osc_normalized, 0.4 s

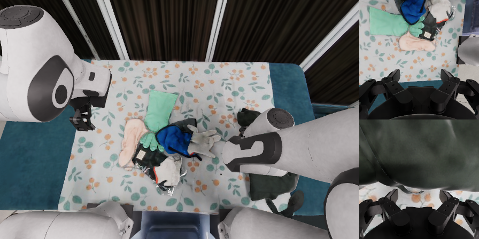R 289 -260 42, -2 1 -100, -99 -10 2, 85. L 318 251 302, -6 2 -100, -100 2 6, 85. Camera 95 -2 855, 36 0 -93, 4 -100 1

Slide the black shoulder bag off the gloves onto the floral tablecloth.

[-0.018, 0.145, 0.111, 0.001, -0.001, -0.002, -1.00, 0.000, 0.000, 0.000, 0.000, 0.000, 0.000, -1.00]
